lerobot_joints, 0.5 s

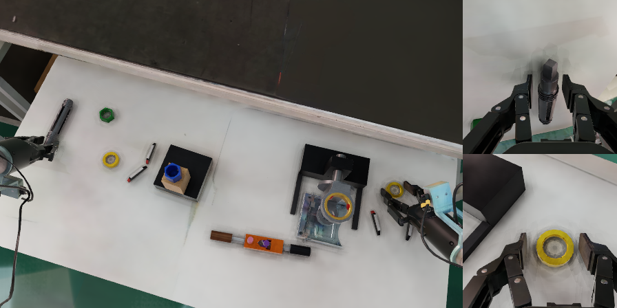R joints 61 -45 -59 21 -30 -47 -16, 557 -355 16, 67 37 -64, 48 -87 0, 59. L joints -86 28 104 -55 83 21 105, 501 556 19, 51 12 -85, 7 98 18, 35. Camera 232 5 931, 34 7 -94, 20 -98 0
{"right_j1.pos": 61.0, "right_j2.pos": -45.3, "right_j3.pos": -58.6, "right_j4.pos": 21.1, "right_j5.pos": -29.9, "right_j6.pos": -47.2, "right_j7.pos": -15.7, "right_grip.pos": 62, "left_j1.pos": -86.0, "left_j2.pos": 28.0, "left_j3.pos": 104.4, "left_j4.pos": -55.3, "left_j5.pos": 82.9, "left_j6.pos": 20.7, "left_j7.pos": 105.1, "left_grip.pos": 37}

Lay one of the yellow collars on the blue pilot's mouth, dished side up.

{"right_j1.pos": 61.1, "right_j2.pos": -45.3, "right_j3.pos": -58.7, "right_j4.pos": 21.0, "right_j5.pos": -30.0, "right_j6.pos": -47.2, "right_j7.pos": -15.6, "right_grip.pos": 0, "left_j1.pos": -85.0, "left_j2.pos": 27.8, "left_j3.pos": 102.7, "left_j4.pos": -54.4, "left_j5.pos": 80.4, "left_j6.pos": 21.0, "left_j7.pos": 108.2, "left_grip.pos": 0}
